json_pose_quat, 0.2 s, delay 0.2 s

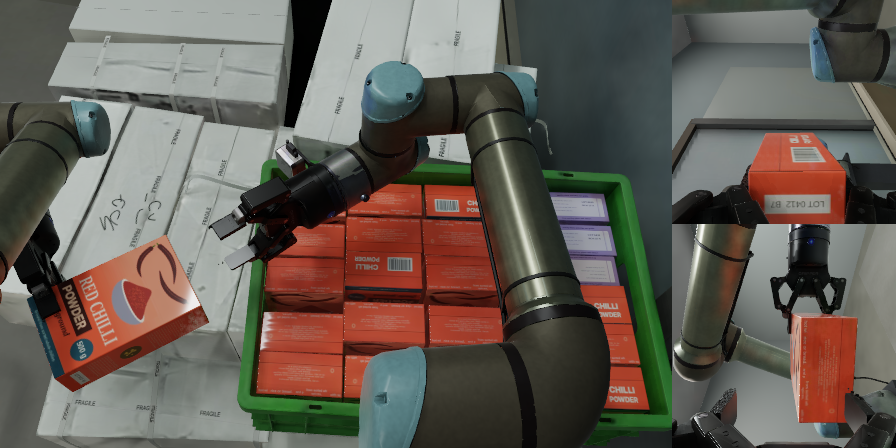R 440 193 341, -73 68 0, 0 -1 -100, 87. L 318 382 300, -73 -68 0, 0 0 -100, 59. Camera 113 -30 1061, 48 10 -87, 21 -98 0
{"right": {"position": [0.440, 0.193, 0.341], "rotation": [0.647, -0.651, -0.279, 0.283], "gripper": 0.087}, "left": {"position": [0.318, 0.382, 0.300], "rotation": [0.284, -0.282, -0.647, 0.649], "gripper": 0.059}}

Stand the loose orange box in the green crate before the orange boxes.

{"right": {"rotation": [0.647, -0.651, -0.278, 0.283], "gripper": 0.088}, "left": {"position": [0.304, 0.396, 0.342], "rotation": [0.323, -0.321, -0.628, 0.630], "gripper": 0.019}}
